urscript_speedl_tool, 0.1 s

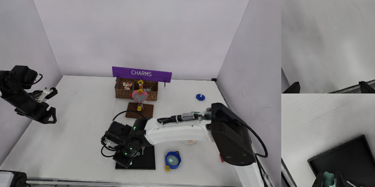R -64 644 314, -29 95 14, 44 0 90, 16. L -379 512 417, 9 97 24, 94 0 -35, 84. Camera 691, 1 67 75, 100 -2 0

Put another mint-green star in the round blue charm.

speedl(in_tool([0.000, 0.000, 0.000, 0.00, 0.00, 0.00]), a=5) # right
rq_move(224) # right
speedl(in_tool([0.000, 0.000, 0.000, 0.00, 0.00, 0.00]), a=5) # left
rq_move(25) # left
